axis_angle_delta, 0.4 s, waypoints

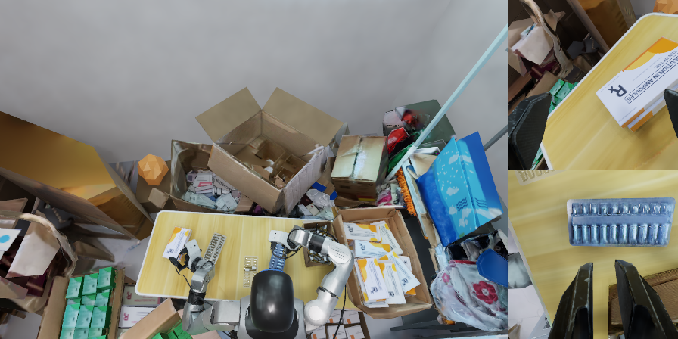R 258 -63 167, -4 20 -98, 97 -24 -9, 14. L 235 382 144, 46 81 -36, 66 -58 -48, 81. Camera -87 45 1249, 57 3 -82, 5 -100 0

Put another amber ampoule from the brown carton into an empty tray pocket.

right position: 1.4 -16.2 -2.2; rotation: -0.16 -0.07 -0.98 30.3; gripper: 1.3
left position: 0.0 0.0 0.0; rotation: 0.25 0.61 0.75 0.1; gripper: 8.2
